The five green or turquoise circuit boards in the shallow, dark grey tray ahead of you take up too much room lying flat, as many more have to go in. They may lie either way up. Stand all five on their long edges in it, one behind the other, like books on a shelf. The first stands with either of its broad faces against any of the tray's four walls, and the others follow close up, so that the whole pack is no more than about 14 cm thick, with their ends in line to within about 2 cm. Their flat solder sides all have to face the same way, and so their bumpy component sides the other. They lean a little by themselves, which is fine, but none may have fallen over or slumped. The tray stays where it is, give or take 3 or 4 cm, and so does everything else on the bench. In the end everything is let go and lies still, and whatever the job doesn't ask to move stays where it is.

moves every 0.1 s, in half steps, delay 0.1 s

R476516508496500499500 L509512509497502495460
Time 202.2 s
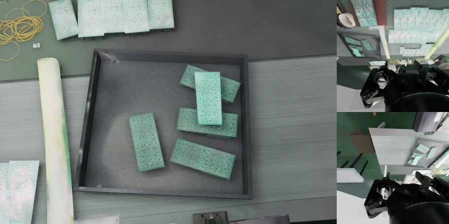C564 R594641313494587549401500487088e595597163 L415641291493588546401498490088e440597144

R453534517494500499500 L517522519495504491460
R455532517 L517520521495504491463
R461528518496500499486 L517518523497504493473
R455530515494498499486 L519522519495504491483
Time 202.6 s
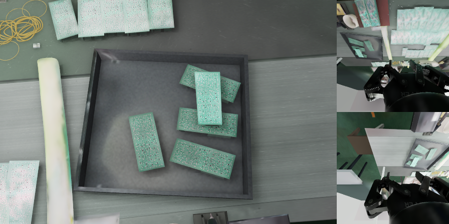C564 R586646316494589546401501487084e595592167 L418645294499590543400502492056e437593148

R438540522490498498489 L524530526494504489492
R461524518 L515518521495502491500
R467520515496500499500 L515516521497504491500
R457528513494500499500 L521522522496504489500
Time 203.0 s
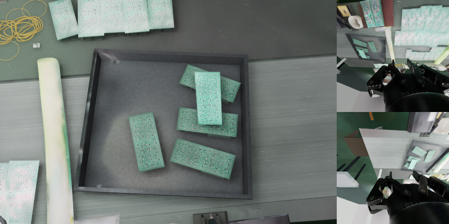C564 R577652319495591541401501486073e594586175 L421649298505591540401508494048e434588154

R438544521492500499500 L526534528494506487500
R460526520 L517520523495504493500
R465522515496498501500 L515514519495502493500
R457528513494498501500 L519520519495504491500
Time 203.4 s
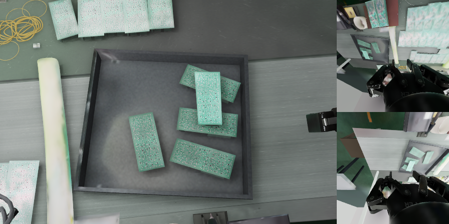C564 R568659322495593538401501485073e593580184 L425654302512592536401514497048e430583161

R438544521492498499500 L526532528494506487500
R462526520 L516520525497504491500
R465522515496500499500 L515516521495502491500
R457526513494500499500 L519522519493504491500
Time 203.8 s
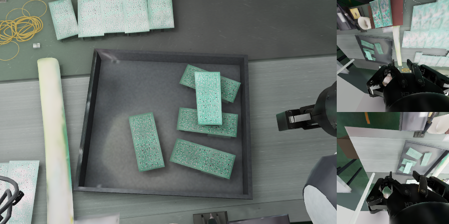C564 R559666325496594534401501484073e591576194 L430659306519593533402521498048e427579169

R438544521490500498500 L526534528492506489500
R460528520 L516520525497502491500
R469522517496500499500 L515516521497502491500
R459526514494500499500 L518520517496504489500
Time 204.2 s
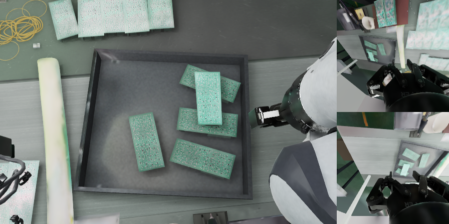C564 R549672328496596529401501484073e588572205 L433664311526592529404527500048e425576178

R440544519492500499500 L528532529492506489500
R462528520 L516520525495504493500
R469522517496500499500 L515518523497504491500
R459526514494498499500 L517520519496504489500
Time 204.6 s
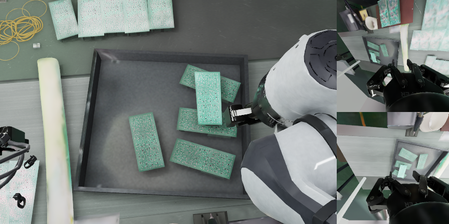C564 R541679331496597525401500484073e584571216 L438669315532592524406533502048e424573187

R440544521490498498500 L526532526494504487500
R464530521 L518520525495502493500
R469524519496500497500 L515516521497504491500
R457526513496500497500 L517522519496504489500
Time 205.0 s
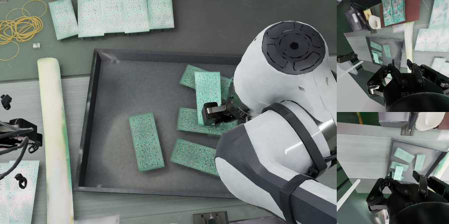C564 R532685335497598520402500483073e582571229 L442674319539590520408539503048e425572197

R438544519492500499500 L524532528494504487500
R464530521 L516522525495504493500
R469524519496500499500 L517516521495504493500
R457528513494498497500 L519520519494504489500
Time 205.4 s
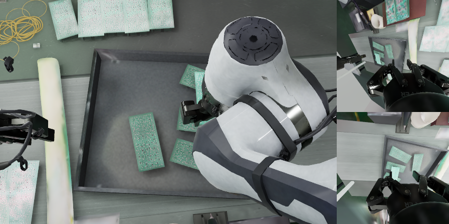C564 R523692338497599516402500482073e579573241 L446679323545588515411545504048e428571207

R438544519490498496500 L524534528494504489500
R464530521 L514524525497504493500
R469524517496500499500 L515514521497504491500
R460526512496500499500 L519516519494504489500
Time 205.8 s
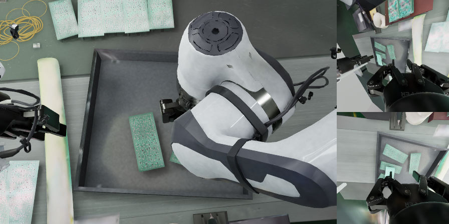C564 R514699341498599512402500481073e576577252 L450684327551585511414551505048e432572218

R440544519492500499500 L524534530492504489500
R463532518494500499500 L518524525495502493500
R469526519494500497500 L515516521497502491500
R459528514494498497500 L516516517496504489500
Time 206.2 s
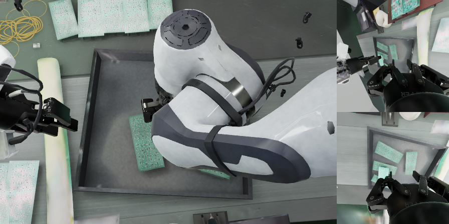C564 R505706344499600507402500481073e572583263 L454689331556582506417556504048e438574229

R440544519492498499500 L522530528494506489500
R465534519 L516526525497504493500
R475524518496500497500 L513512518497502493500
R468522511496500497500 L508508511497502491500
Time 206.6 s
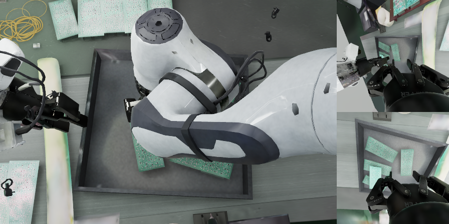C564 R497713347499600503402500480073e568590271 L457693335561579501421561504048e442577237

R457532513494500497500 L512516516497502493500
R469532515 L513520518497502495500
R486514512 L511508510
R487510506 L503504509499502496500
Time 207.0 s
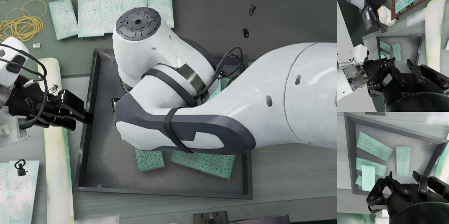C564 R490718349500600500402500480073e564595275 L460696338564577498423564504048e444580242

R487514504 L503506507
R487516508 L507508507499500496500
R491514507 L507508507
R491510505 L503506507499500496500
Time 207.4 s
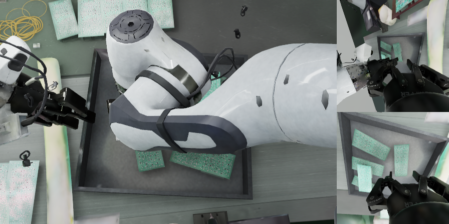C564 R487721349500600500402500480073e562597277 L461698339565576498424565504048e445581244

R491512505 L503506507
R489514504 L505506509498502498500
R493510505 L505504507
R497504504 L501502504
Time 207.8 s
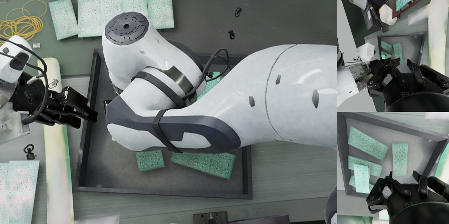C564 R486723350500600500402500480073e561599278 L462699340566575496425566504048e445582246

hold
hold
hold
hold
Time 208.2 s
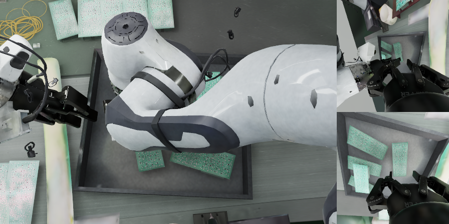C564 R485723350500600501402500480073e561600278 L461699340566575496425567504048e446582247

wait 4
R501510496498500500500
R503522492
R503530492
R503530496500498502500
R500524498
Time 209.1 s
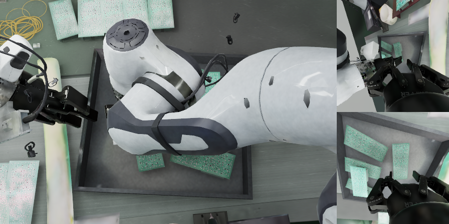C564 R486728349500600499402500480073e560601280 L461699340566575496425567504048e445582247

R500522498
R500526500
R500534500
R500530500
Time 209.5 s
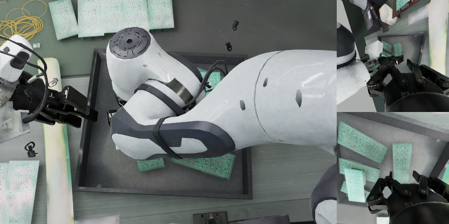C564 R486734349500600499402500479073e559603281 L461699340566575496425567504048e446582247

R498522502
R500504502502500500460
R500498500500500500460
R500494498500500500460
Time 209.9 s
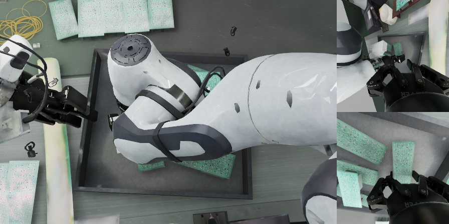C564 R486737349500600500402500479060e559605282 L461699340566575496425567504048e446582247

R498490498500500500460
R500472498500500500460
R500452498500500500460
R501450496498504514490
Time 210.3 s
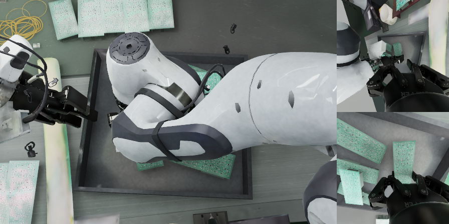C564 R486732349500600500402501479059e560603281 L461699340566575496425567504048e446582247

R499462496496506526490
R504478499497508534490
R500476498497508534490
R493472495497508534490
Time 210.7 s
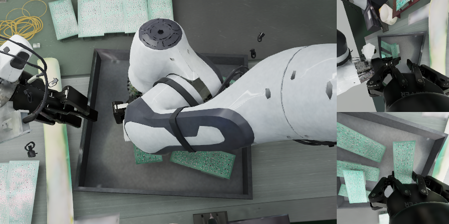C564 R485726350480598499403480486059e568598281 L461699340566575496425567504048e446582247

R494472497497508534490
R494472501497510534490
R492474501497510534490
R488474502497508534490
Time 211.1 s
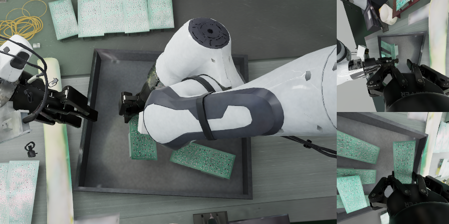C564 R484720350457590499410457494059e579598283 L461699340566575496425567504048e446582247

R489476502498508536490
R489476506498508536490 L522504501
R487476506499510534490 L544510503
R483476507497510534490 L556524503
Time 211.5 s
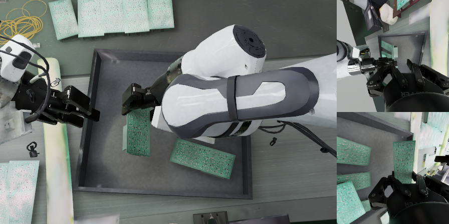C564 R481716352437577502423437501059e593603288 L466699340567574496426567504048e447583247

R483478505499508532490 L546530501
R491486505500504522490 L522520500
R498494502501502508490 L516514499
R496492497 L516514499
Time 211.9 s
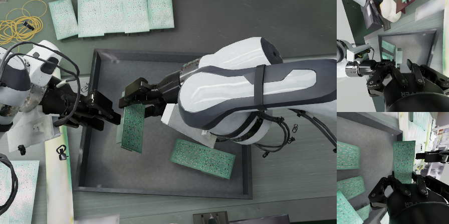C564 R480714353425567504434425504059e602611292 L472704341566575496425567504048e449584249

R494490497 L519520497
L512516500
L508510499
L508508499
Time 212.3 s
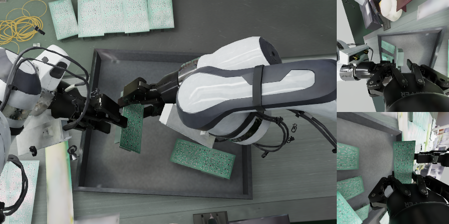C564 R479713353426567504433426504059e602610292 L475707340566575496425567504048e451585250

L510512500
L510510500
L508508499500500498488
L508508499500500498488
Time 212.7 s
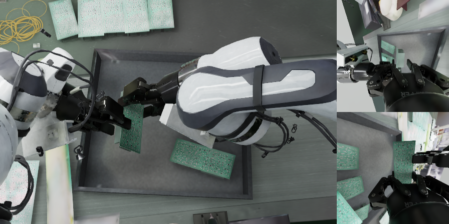C564 R479713353426567504433426504059e602610292 L477709340567574496426567504046e451586251

L504506499500500500490
hold
hold
L500496500
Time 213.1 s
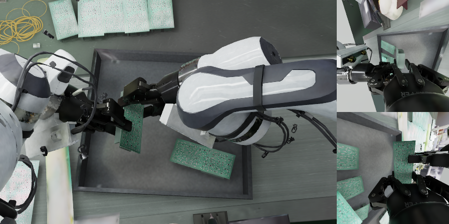C564 R479713353426567504433426504059e602610292 L478710340567574497426567504036e452586251

L500496498
hold
hold
hold
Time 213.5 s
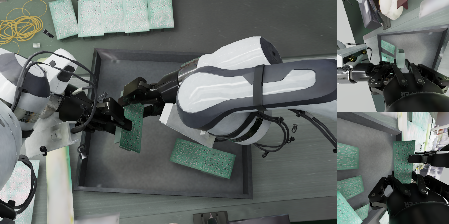C564 R479713353426567504433426504059e602610292 L478710340567574497426567504036e452586251

hold
hold
L497502495500500500464
L497502491500500500464
R502500500500500500514 L497500493500500500467
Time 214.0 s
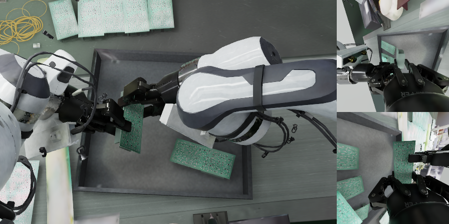C564 R479713353426567504433426504059e602610292 L478710339567574496426567504024e452586251

R502500502500500500513 L498500498500500500476
R506498503500500500513 L500500500500500500476
R506496499500500500506 L500500500500500500476
R515486496 L493504503
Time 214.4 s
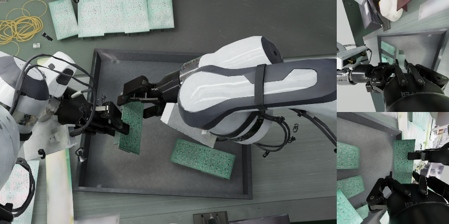C564 R480712353426567504433426504072e603609291 L478710339567574496426567504024e451586250

R523478496 L488510502
R544476503498498486500 L474508498502500514490
R555480511498496471500 L466500495502500529490
R557486521498498463500 L467490489503500535490
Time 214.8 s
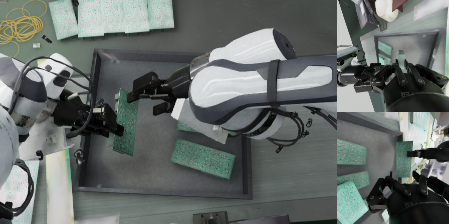C564 R489708355432574503426432503072e602602286 L472712339558581497419559504024e451585249

R551494526498498463500 L469492481503500535490
R558514531500498464500 L461502480501500535490
R561512534500498464500 L465498480501500535490
R558510531500498464500 L467496481501500535490
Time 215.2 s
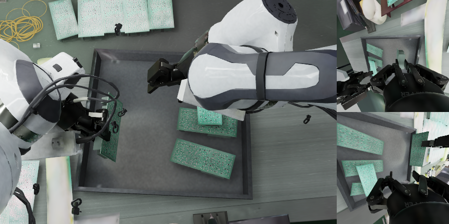C564 R501708360454589502411454502072e591592278 L465711335537593498407537505024e452580241

R555512533498498463500 L465498478502500537490
R557518537498498463500 L467506479502500537490
R555518537499498465500 L470510483503500535490
R531512523499498480500 L481508491501498520490
